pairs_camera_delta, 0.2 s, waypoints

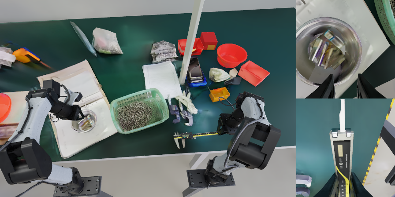R 355 165 849, -24 62 75, 10 78 -61, 16. L -334 89 836, 30 37 88, 94 2 -33, 29. Camera 882, -2 -57 -82

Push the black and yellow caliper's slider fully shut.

R: position x=-37 y=-28 z=-13 rotation rx=+3.7 ry=-1.2 rz=-2.5 grip=-16 | L: position x=+36 y=+4 z=-16 rotation rx=+1.7 ry=+1.2 rz=+3.8 grip=+1
